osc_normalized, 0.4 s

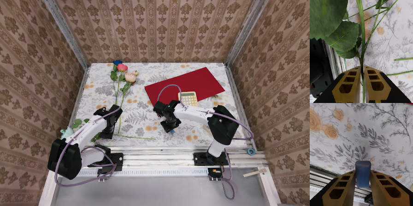R 170 -74 60, -2 -2 -100, 52 -86 1, 25. L 137 304 64, 2 31 -95, 99 -10 -2, 4. Camera -175 7 948, 51 1 -86, 0 -100 -2

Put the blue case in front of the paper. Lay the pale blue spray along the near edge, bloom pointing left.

[-0.028, -0.023, -0.196, -0.015, 0.020, 0.032, 0.81, -0.047, 0.023, -0.215, 0.027, 0.063, -0.010, 1.00]
